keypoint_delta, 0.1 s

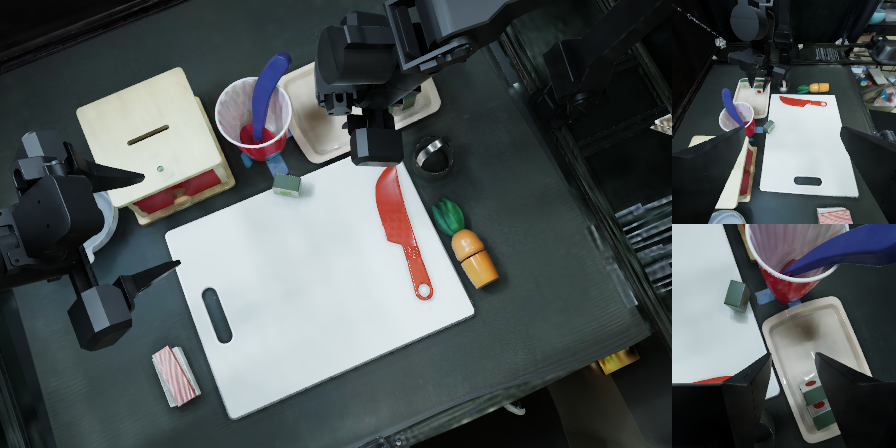R 16 757 327, -40 91 4, -7 -8 99, 40. L -173 557 128, 71 61 34, 43 0 -90, 86. Camera 870, 0 98 22, 100 0 0

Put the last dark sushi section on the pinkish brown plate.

R463526459471486500482489509 L500500500
